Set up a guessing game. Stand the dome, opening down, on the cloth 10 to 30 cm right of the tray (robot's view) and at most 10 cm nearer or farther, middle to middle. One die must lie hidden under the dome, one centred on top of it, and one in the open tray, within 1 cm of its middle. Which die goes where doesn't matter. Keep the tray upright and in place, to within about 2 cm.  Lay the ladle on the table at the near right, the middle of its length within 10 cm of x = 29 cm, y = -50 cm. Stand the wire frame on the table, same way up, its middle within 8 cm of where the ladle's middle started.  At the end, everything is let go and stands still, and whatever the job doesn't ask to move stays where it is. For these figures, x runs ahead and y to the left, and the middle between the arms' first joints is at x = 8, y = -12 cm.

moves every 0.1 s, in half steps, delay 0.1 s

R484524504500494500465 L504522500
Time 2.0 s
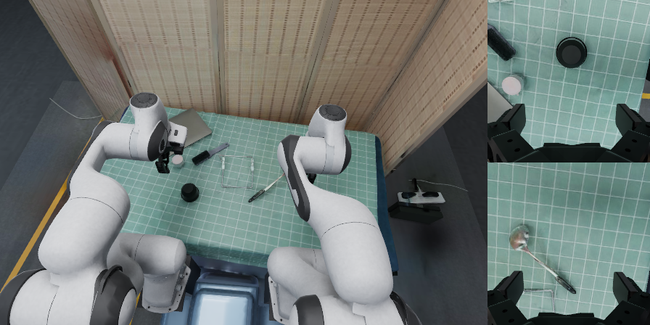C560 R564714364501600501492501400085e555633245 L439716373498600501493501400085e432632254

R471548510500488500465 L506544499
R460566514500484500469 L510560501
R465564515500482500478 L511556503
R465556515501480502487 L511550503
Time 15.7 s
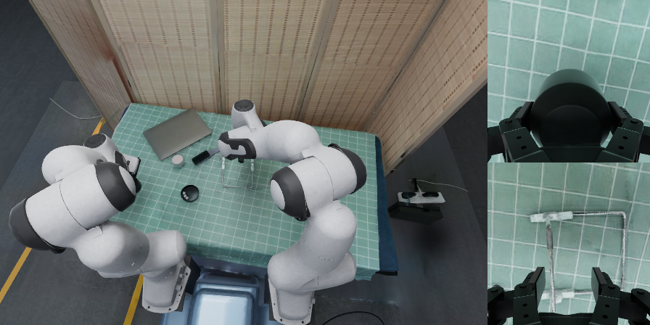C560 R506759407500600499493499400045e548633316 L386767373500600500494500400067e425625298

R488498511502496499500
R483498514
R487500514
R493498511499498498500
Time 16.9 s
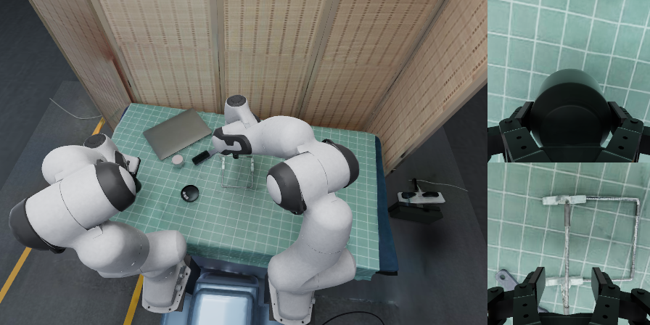C560 R500759411500600499497499400045e546636320 L386767373500600500494500400067e425625298

hold
R499518503
R498532505
R496540509
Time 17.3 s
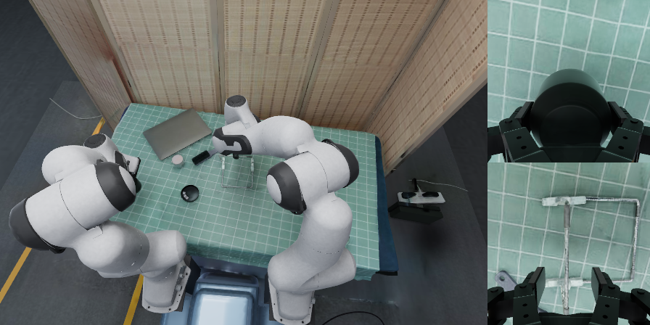C560 R500760411500600499497499400045e546636321 L386767373500600500494500400067e425625298

R498530508
R500518504
R498516501
R498518501
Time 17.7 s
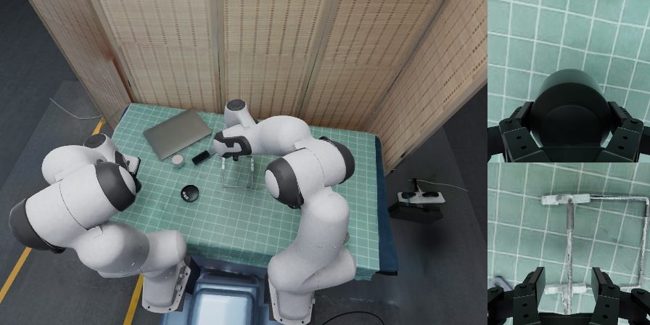C560 R500766412500600499497499400045e546638325 L386767373500600500494500400067e425625298

R501518502
R501516502
R501516502
R498512501502500499460
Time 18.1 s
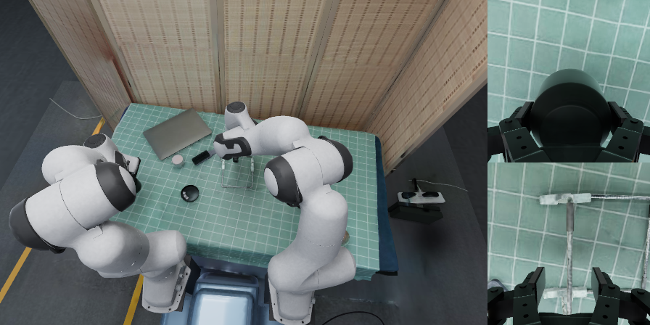C560 R500769412500600499497499400045e546639326 L386767373500600500494500400067e425625298

R501506502502500499460
R500500500501500502460
R501500502501500502467
R500502500500500500477
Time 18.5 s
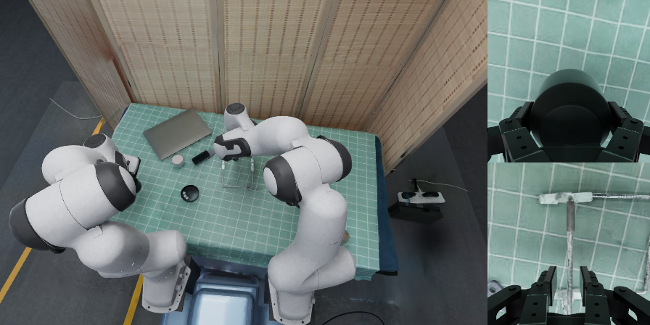C560 R500770412500600500497500400019e545640327 L386767373500600500494500400067e425625298

R499502498500500500486
R499502498500500500494
R502502499500500500495
R502502499500500500495
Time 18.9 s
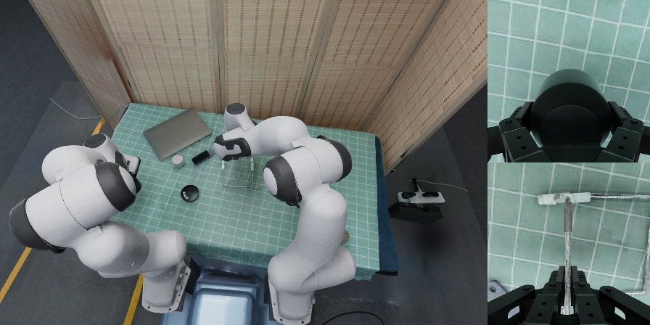C560 R499770412500600500497500400005e545640327 L386767373500600500494500400067e425625298

R502484499
R502468499
R500450500
R499446498
R499470498
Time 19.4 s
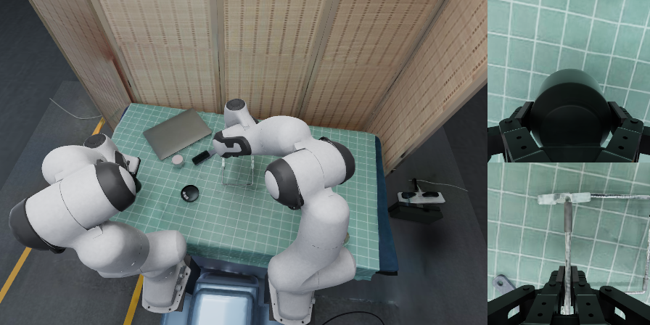C560 R500763412501600500497500400005e546638324 L386767373500600500494500400067e425625298

R501492497
R499506498
R498504501
hold
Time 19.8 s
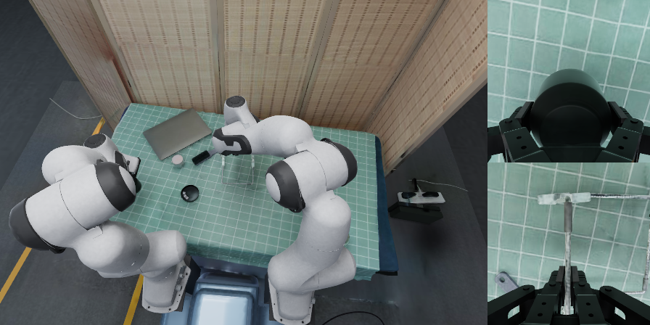C560 R500760412501600499497499400005e546636322 L386767373500600500494500400067e425625298

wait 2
R523500492
R547500482
R564500475
R559498474
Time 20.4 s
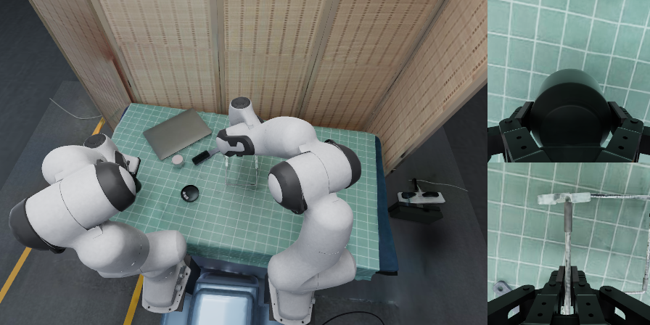C560 R506761410500600499497499400005e548635320 L386767373500600500494500400067e425625298

R552498475
R557500475
R560498475
R557500475
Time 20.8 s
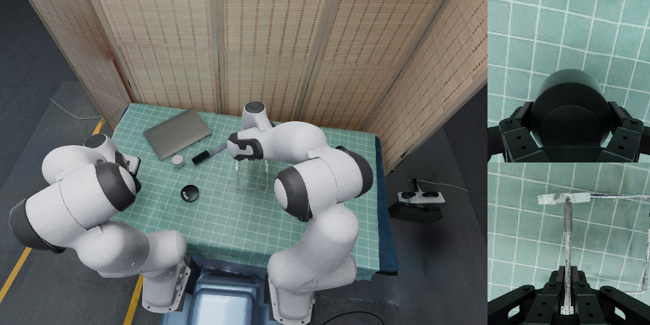C560 R518760405500600499497499400005e551632314 L386767373500600500494500400067e425625298

R555498476
R557500475
R535500485
R525510488
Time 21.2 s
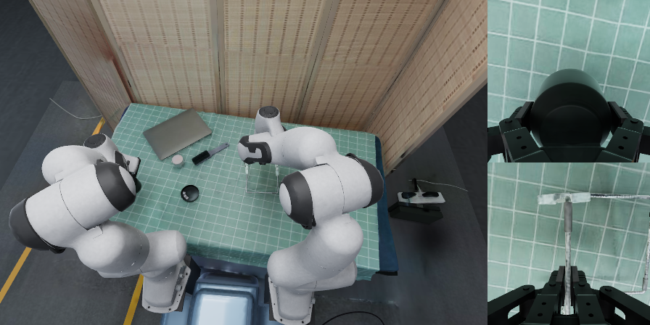C560 R529760401500600499497499400005e553629309 L386767373500600500494500400067e425625298

R522516490
R532520487
R521522493
R505520497
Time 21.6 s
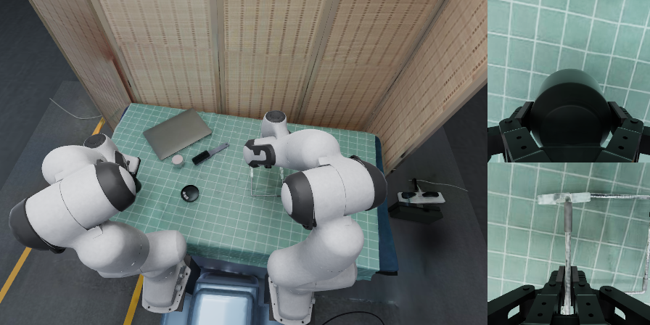C560 R535764398500600499497499400005e554629308 L386767373500600500494500400067e425625298

R497520499
R502518499
R504514500
R504514500
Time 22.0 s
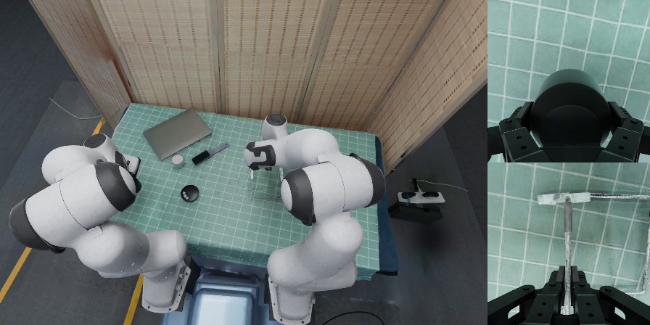C560 R535767398500600499497499400005e554630310 L386767373500600500494500400067e425625298

R503516501
R503512501
R503506501502500499540
R502502499502500499540
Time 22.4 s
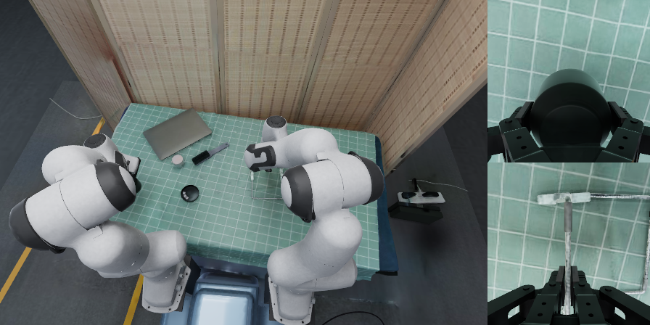C560 R535770398500600499497499400007e554631312 L386767373500600500494500400067e425625298

R502500499500502500537
R501500497500502500528
R500500500500500500520
R500500500500500500512
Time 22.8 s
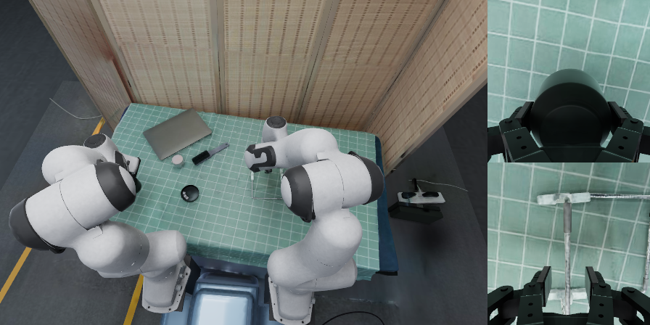C560 R535770398500600500497500400038e555631312 L386767373500600500494500400067e425625298

hold
hold
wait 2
R496468498
R494434497500496500500
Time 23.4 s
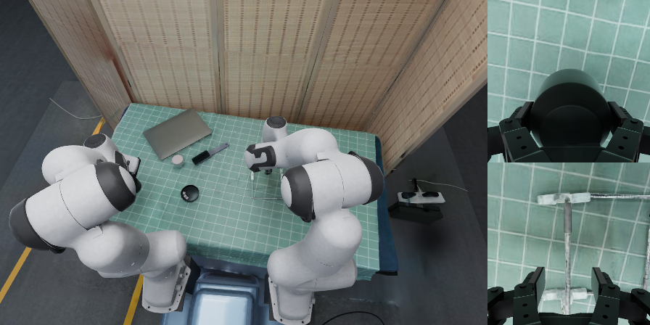C560 R535769398500600500497500400045e554630311 L386767373500600500494500400067e425625298

R471436489500492500500
R450466480500488500500
R434508478498486501500
R436514481500486500500
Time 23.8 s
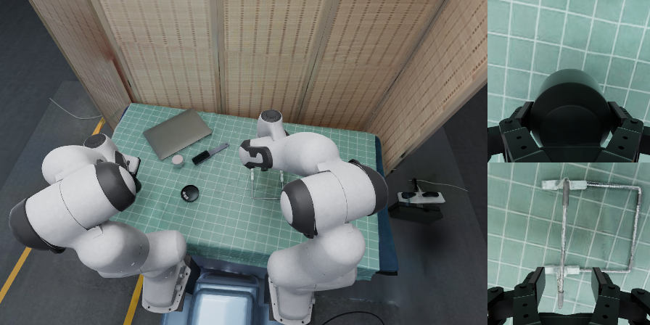C560 R528760396500600500504500400045e553628304 L386767373500600500494500400067e425625298

R438512484500486500500
R436514484500484500500
R436514484500484500515
R438512484502482499515
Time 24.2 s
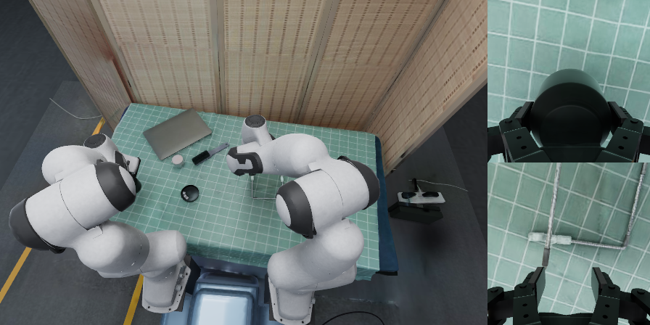C560 R514762392500600499515499401047e550628305 L386767373500600500494500400067e425625298

R437512483502482499511
R436514484500482500500
R437514485500480500500
R437514485500480500500
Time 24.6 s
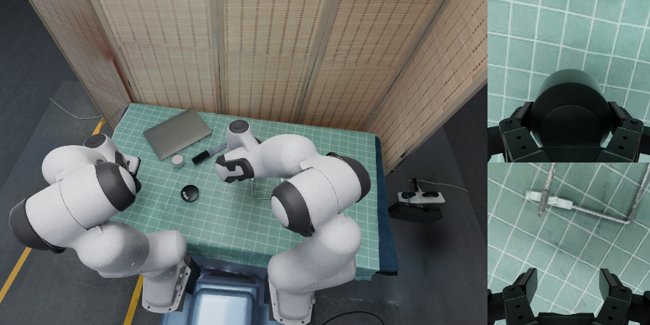C560 R501765388500600500529500404060e547630308 L386767373500600500494500400067e425625298

R437512483500480500500
R437512483500480500500
R437514485502480499500
R437514485502482499500
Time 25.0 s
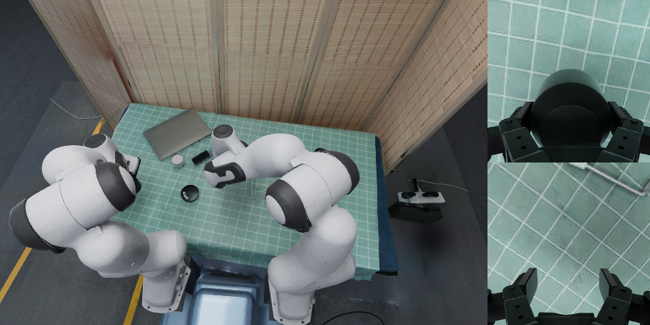C560 R488767384500600500543500410060e544632311 L386767373500600500494500400067e425625298

R436514484500482500500
R436512484500482500500
R437512485500482500500
R436514484499482498500
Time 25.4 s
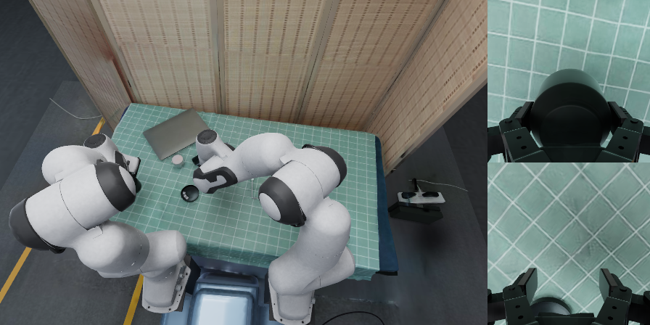C560 R474770380500600500555500417060e540634315 L386767373500600500494500400067e425625298

R437512483499484498500
R437512485500484500500
R463506491502490499500
R468508493502492499500
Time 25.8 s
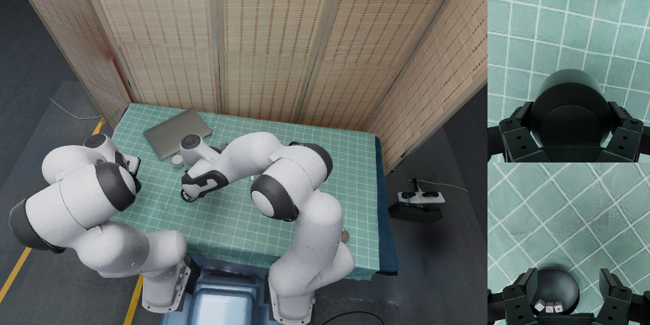C560 R461772376500600500565500424060e535638319 L386767373500600500494500400067e425625298

R469508494500492500500
R457510490500492500500
R476506495
R486502499501496497500
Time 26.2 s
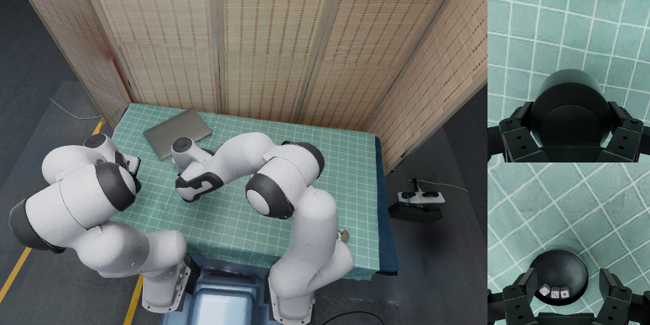C560 R454774374500600500569500427060e532640321 L386767373500600500494500400067e425625298

R485502497
R478504494500496500500
R481504495
R488504500
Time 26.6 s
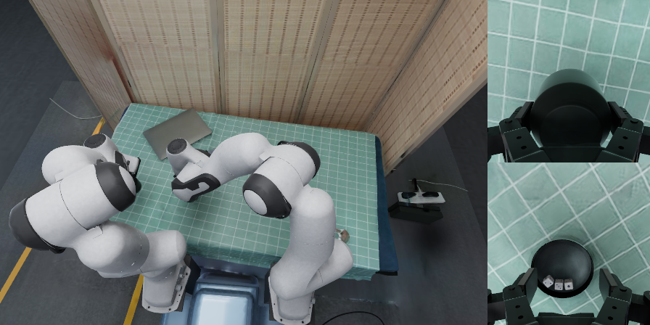C560 R451774373500600500570500429060e530641322 L386767373500600500494500400067e425625298

R487504498500498500500
R486504496
R486502496500496500500
R493502499
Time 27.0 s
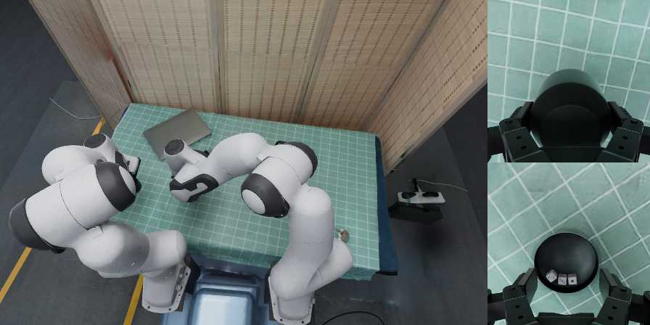C560 R448775372500600500571500430060e529642323 L386767373500600500494500400067e425625298

hold
hold
hold
hold
hold
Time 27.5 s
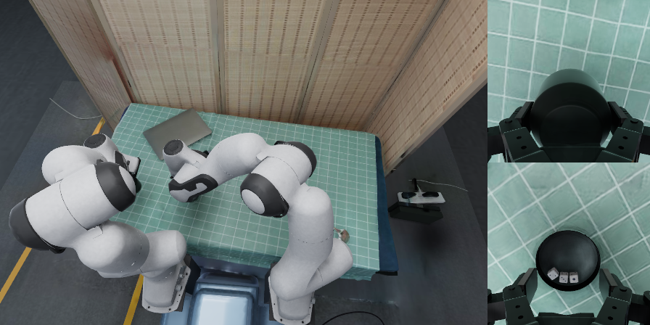C560 R447775372500600500572500430060e529643323 L386767373500600500494500400067e425625298

hold
R499506498500500500460
R502512495500500500460
R500518491500500500463
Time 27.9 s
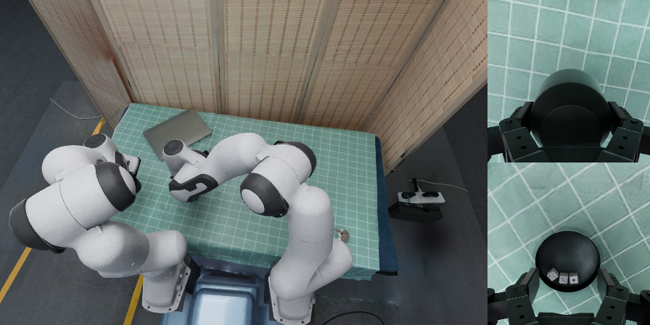C560 R448775372500600500572500430052e528643323 L386767373500600500494500400067e425625298

R500518491500500500473
R500516496502500499482
R502516499502500499491
R500516500
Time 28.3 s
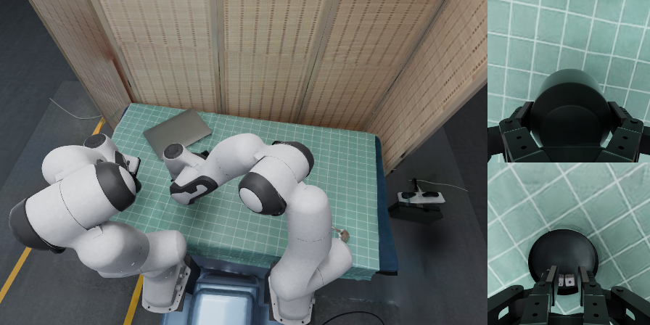C560 R448779371501600500572499431020e527644324 L386767373500600500494500400067e425625298

R499516498
R500518500
R500522500
R498522501
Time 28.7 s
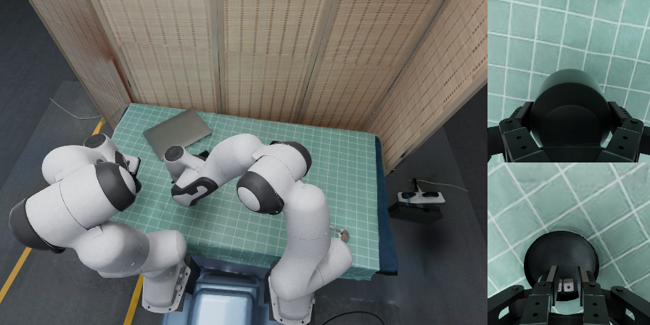C560 R448782370501600500572499431020e526646326 L386767373500600500494500400067e425625298

R498518501
R498510501
R498510501
R496506498
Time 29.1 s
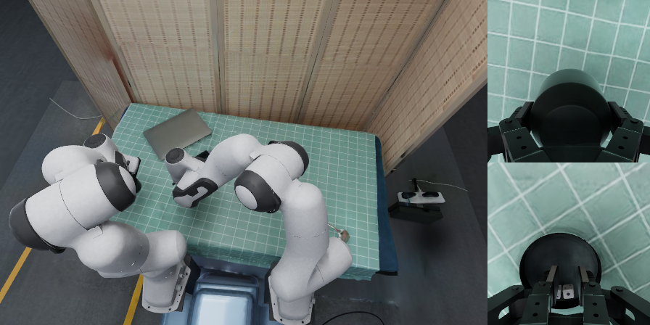C560 R448786370501600500572499431020e525647327 L386767373500600500494500400067e425625298

R495504496
R492500493
R490498490
R493498492
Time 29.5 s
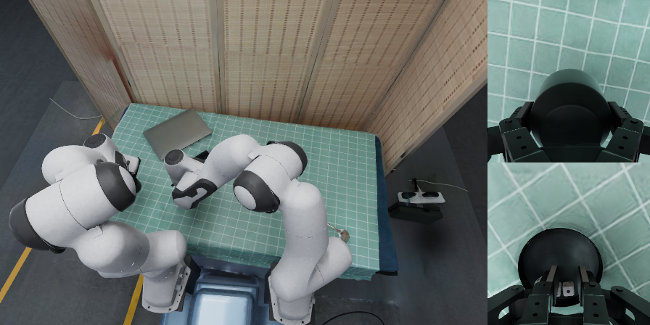C560 R447786369501600500572499431020e524648327 L386767373500600500494500400067e425625298

R494500494
R497500495
R497500495
R498500497
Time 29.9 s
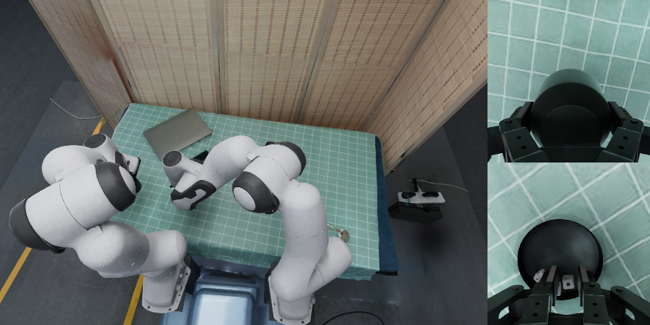C560 R445786368501600500572499431020e524648327 L386767373500600500494500400067e425625298

R500500500501500502480
R500500500501500502480
R499500498500500500484
R501500497500500500491
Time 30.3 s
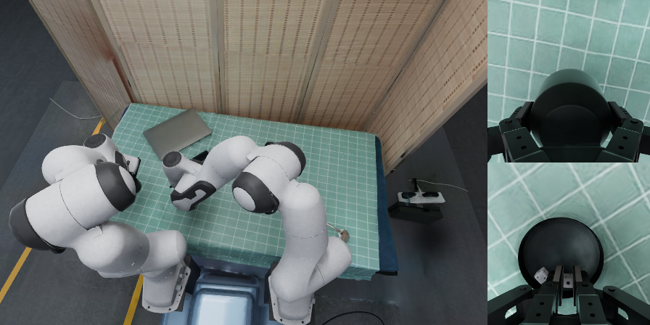C560 R445786368500600500572500431010e524648326 L386767373500600500494500400067e425625298

R502500499500500500490
R502500499500500500490
R500500504
R499500510
R497500515
R497500515500502500490
R499500514
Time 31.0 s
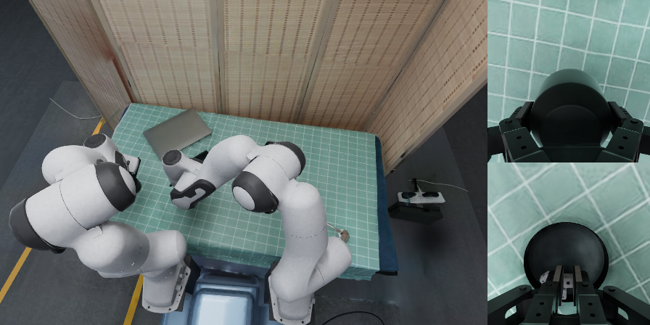C560 R445786370500600500572500430010e524648327 L386767373500600500494500400067e425625298

R498500513
R500488509
R502474503
R506458499
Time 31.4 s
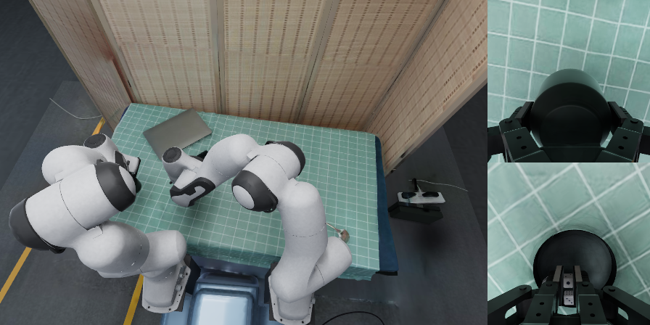C560 R445785372500600501571500430010e524648327 L386767373500600500494500400067e425625298

R509452495
R507472496
R505492497
R501504497
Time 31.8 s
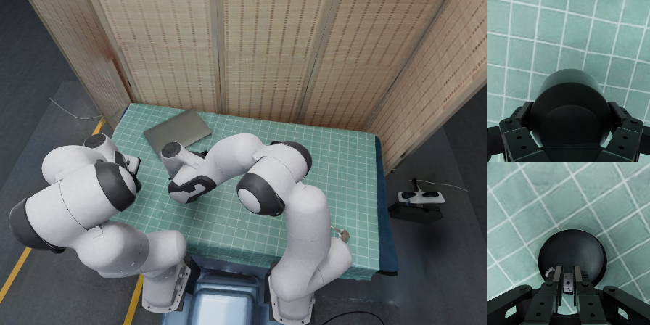C560 R446778372501600501571500430010e527645324 L386767373500600500494500400067e425625298

hold
hold
hold
hold
R524500498
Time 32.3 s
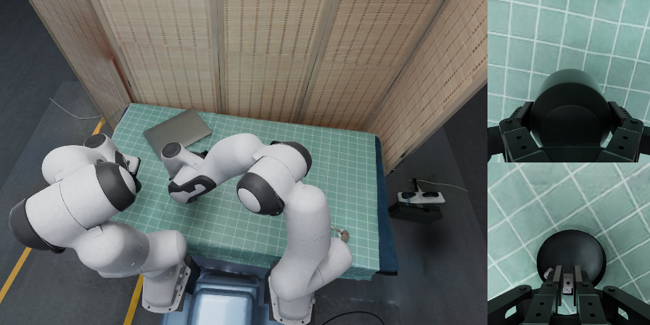C560 R446778372500600500571500430010e527644324 L386767373500600500494500400067e425625298

R549500497
R567500496
R564498496
R559498494
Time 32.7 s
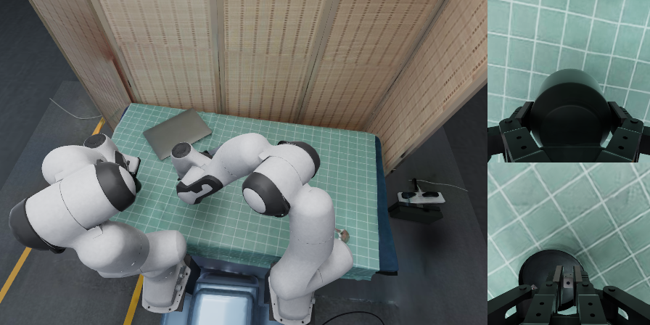C560 R456778372501600500571500430010e531641322 L386767373500600500494500400067e425625298

R562498495
R563498497
R562500495
R560500496
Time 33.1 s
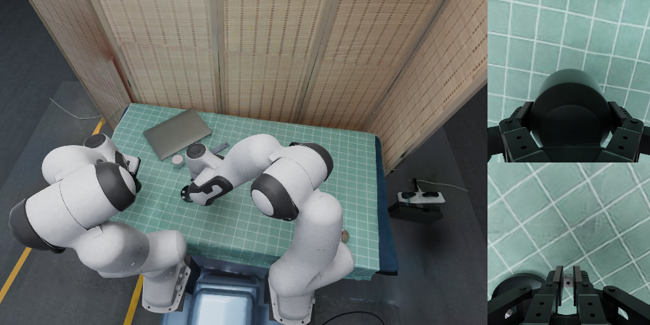C560 R468778372501600500571500430010e536637319 L386767373500600500494500400067e425625298

R560500496
R535498496
R529504498
R526512497
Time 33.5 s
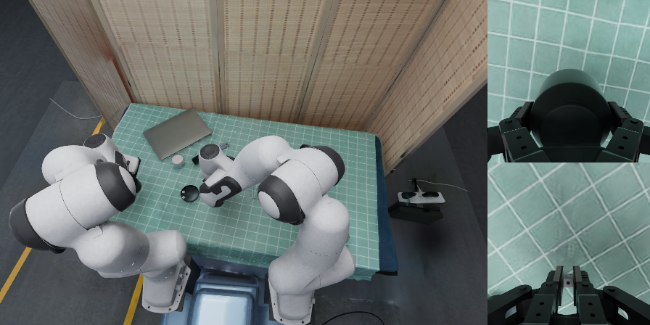C560 R478778372500600500571500430010e540635316 L386767373500600500494500400067e425625298

R537516497
R523518501
R506518499
R500520500
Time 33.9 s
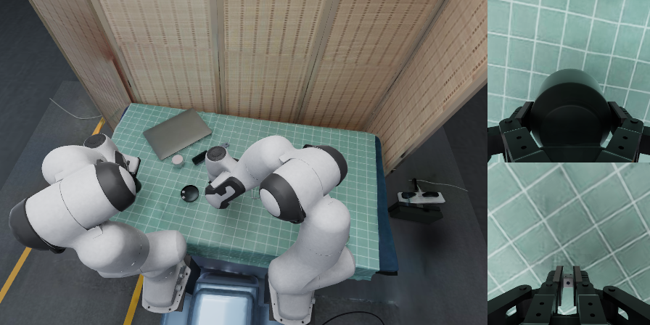C560 R484781371500600500571500430010e541635317 L386767373500600500494500400067e425625298

R503520501
R502516503
R501514502
R501516502
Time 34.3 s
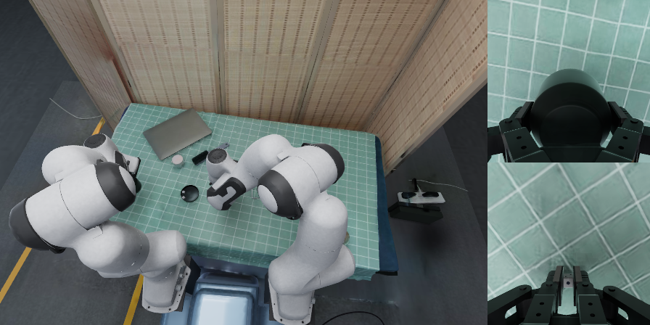C560 R484785371500600500571500430010e540636319 L386767373500600500494500400067e425625298

R501510502
R499506503
hold
R501502502500502500516
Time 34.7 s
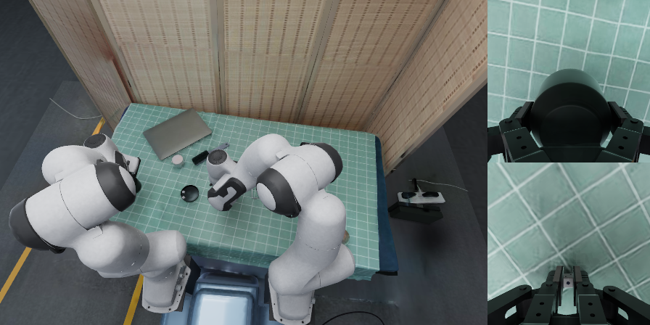C560 R484786371500600500571500430010e539637321 L386767373500600500494500400067e425625298

R501502502500502500516
R500502500500500500516
R500502500500500500507
hold
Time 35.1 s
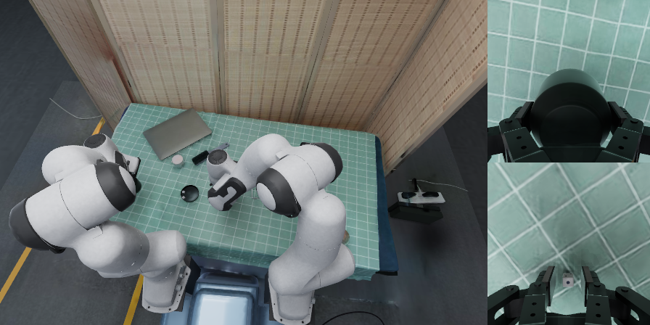C560 R484786371500600500571500429026e540637320 L386767373500600500494500400067e425625297

hold
R500476500 L527502499
R500450500 L556504498
R511428499499506498500 L578504499
R519430494499510498500 L573502500
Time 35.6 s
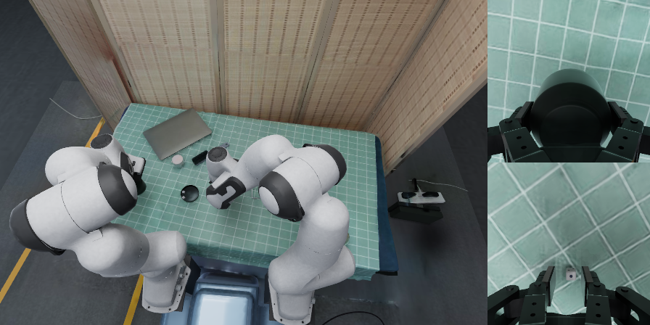C560 R484780372500600500570500428026e541635316 L394767373500600500494500400067e426625296

R528444493500512500500 L566504499
R533450493500512500500 L568504498
R539458492500512500500 L571504499
R540464493498512501500 L571504499
